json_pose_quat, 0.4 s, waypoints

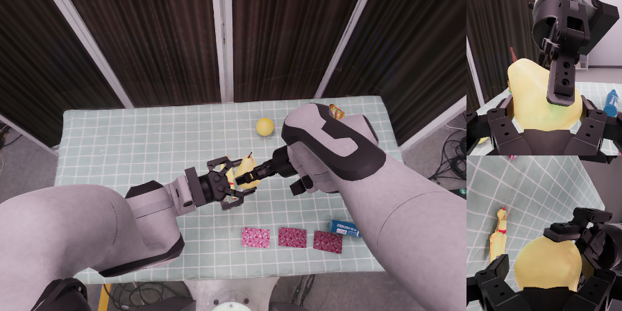R 443 -28 182, -12 73 -67, -52 53 67, 85. L 443 -26 186, 39 -92 -9, -92 -38 -9, 69. Camera 198 -12 915, 38 3 -92, 5 -100 -1
{"right": {"position": [0.443, -0.028, 0.182], "rotation": [0.055, -0.270, 0.873, 0.402], "gripper": 0.085}, "left": {"position": [0.443, -0.026, 0.186], "rotation": [0.348, 0.596, -0.433, 0.580], "gripper": 0.069}}

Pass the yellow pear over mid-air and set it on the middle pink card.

{"right": {"position": [0.443, -0.029, 0.182], "rotation": [0.055, -0.269, 0.873, 0.403], "gripper": 0.032}, "left": {"rotation": [0.349, 0.597, -0.432, 0.579], "gripper": 0.029}}
